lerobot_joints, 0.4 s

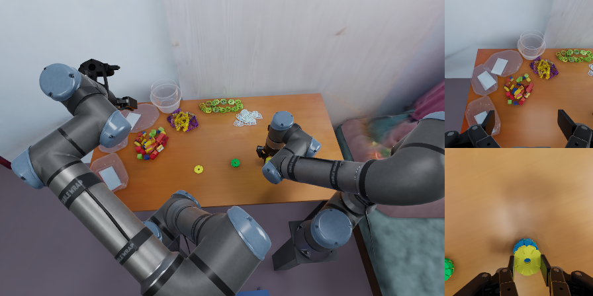R joints -50 -87 -140 -42 90 60, 349 -183 50, 0 0 -100, -34 -94 0, 39. L joints -45 -53 -110 -86 70 41, 372 361 442, 49 1 -87, 0 -100 -1, 87. Camera -177 48 1079, 51 -2 -86, -6 -100 -2
{"right_j1.pos": -49.8, "right_j2.pos": -87.3, "right_j3.pos": -140.3, "right_j4.pos": -42.4, "right_j5.pos": 90.4, "right_j6.pos": 59.9, "right_grip.pos": 44, "left_j1.pos": -45.3, "left_j2.pos": -52.8, "left_j3.pos": -109.5, "left_j4.pos": -85.9, "left_j5.pos": 70.5, "left_j6.pos": 40.9, "left_grip.pos": 100}

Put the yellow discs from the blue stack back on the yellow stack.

{"right_j1.pos": -49.8, "right_j2.pos": -86.9, "right_j3.pos": -140.2, "right_j4.pos": -42.7, "right_j5.pos": 90.4, "right_j6.pos": 59.9, "right_grip.pos": 34, "left_j1.pos": -45.3, "left_j2.pos": -52.8, "left_j3.pos": -109.5, "left_j4.pos": -85.9, "left_j5.pos": 70.5, "left_j6.pos": 40.9, "left_grip.pos": 100}
